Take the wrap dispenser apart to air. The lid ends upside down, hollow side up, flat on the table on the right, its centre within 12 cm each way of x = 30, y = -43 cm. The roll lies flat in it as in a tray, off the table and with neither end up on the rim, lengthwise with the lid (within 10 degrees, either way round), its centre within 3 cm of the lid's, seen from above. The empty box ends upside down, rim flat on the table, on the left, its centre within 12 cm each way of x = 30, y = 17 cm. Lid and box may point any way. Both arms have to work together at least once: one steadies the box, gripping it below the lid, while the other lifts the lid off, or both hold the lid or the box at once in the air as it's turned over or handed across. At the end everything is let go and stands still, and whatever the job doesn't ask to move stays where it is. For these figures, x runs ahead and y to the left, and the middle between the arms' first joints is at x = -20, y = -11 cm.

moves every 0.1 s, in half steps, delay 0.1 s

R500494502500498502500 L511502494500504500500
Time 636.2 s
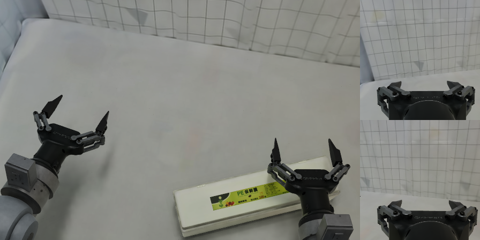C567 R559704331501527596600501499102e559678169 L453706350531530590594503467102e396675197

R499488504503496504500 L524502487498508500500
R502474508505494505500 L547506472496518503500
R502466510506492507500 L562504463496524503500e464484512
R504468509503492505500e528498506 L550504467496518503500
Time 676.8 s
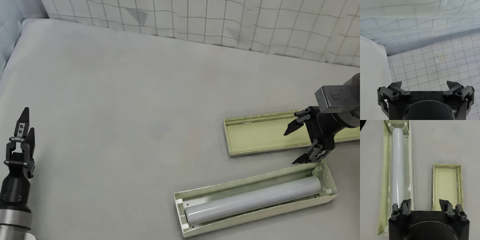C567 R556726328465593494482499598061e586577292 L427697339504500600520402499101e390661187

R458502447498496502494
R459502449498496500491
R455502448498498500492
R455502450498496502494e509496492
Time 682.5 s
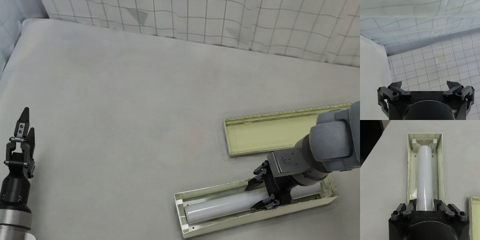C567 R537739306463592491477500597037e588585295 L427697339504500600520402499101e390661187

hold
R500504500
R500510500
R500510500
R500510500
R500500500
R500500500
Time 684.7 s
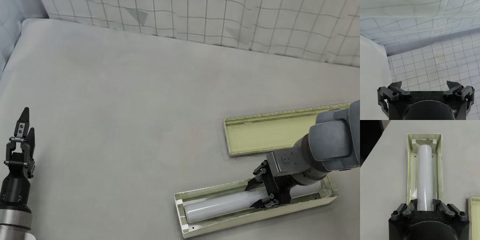C567 R537737306463592490476501597034e588582293 L427697339504500600520402499101e390661187

R506436507
R511434512
R524440536
R536448556500504500490
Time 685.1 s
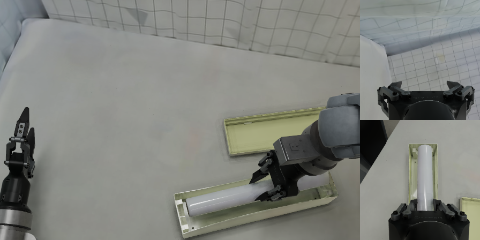C567 R538726308463592490476501597034e588574289 L427697339504500600520402499101e390661187

R545468570502506500490
R545484570
R538494557502504500490
R538504557
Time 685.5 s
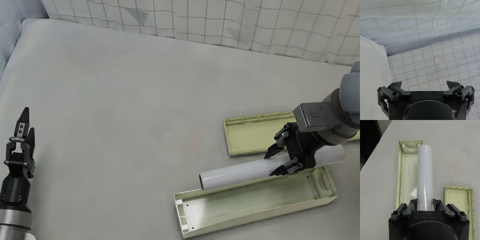C567 R547720321463592491479501598034e589573287 L427697339504500600520402499101e390661187

R541510559500506500490
R538512555
R536518554502504502490
R538524555500504502490
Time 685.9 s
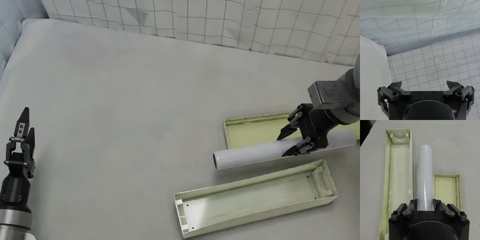C567 R554722331462592492481500598034e590578290 L427697339504500600520402499101e390661187

R537526551
R532522546502504500490
R524518538
R521514530
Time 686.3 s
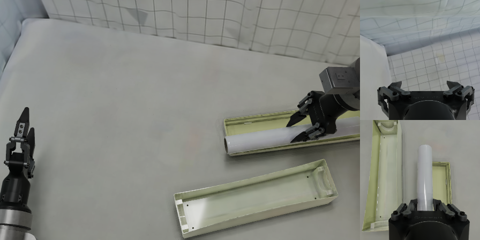C567 R560727340462592494484500599034e590585293 L427697339504500600520402499101e390661187

R515510525
R513508522500502500490
R510506516
R509506512
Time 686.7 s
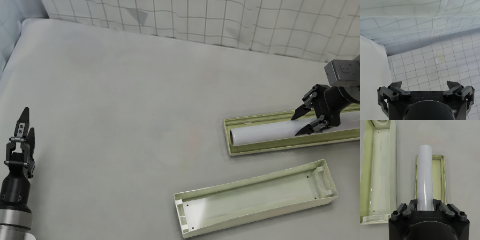C567 R563729344462592494485500599034e590589294 L427697339504500600520402499101e390661187

R506504511
R507504513
R507504513
R504504511
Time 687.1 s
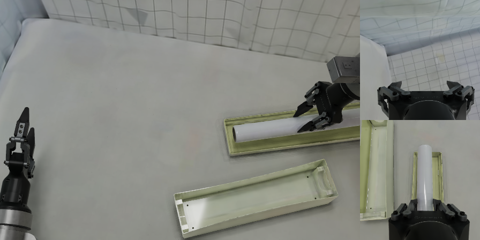C567 R565730347462592494485500599034e590591295 L427697339504500600520402499101e390661187

R501500506
hold
hold
hold
